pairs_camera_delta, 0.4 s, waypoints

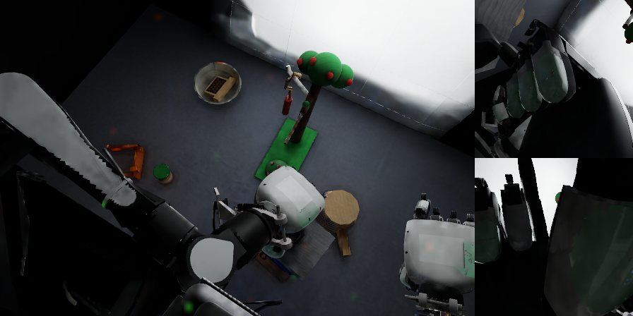R 317 135 530, 3 -12 99, -18 98 12, 89, tips 30 129 74, 31 14 82, 22 75 8, 38 73 -4, 53 71 -16. L 94 129 555, 39 64 67, 66 -70 28, 49, tips 26 -110 80, 25 -35 83, 19 -74 16, 36 -73 4, 52 -73 -8. Camera 740, 0 -37 -93

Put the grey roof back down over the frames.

R: position x=+0 y=+0 z=+0 grip=+5 thumb thumb_x=+0 thumb_y=-1 thumb_z=+0 index index_x=+0 index_y=+0 index_z=+0 | L: position x=-2 y=+6 z=+15 rotation rx=-0.2 ry=-0.5 rz=+0.0 grip=-17 thumb thumb_x=+0 thumb_y=+0 thumb_z=+0
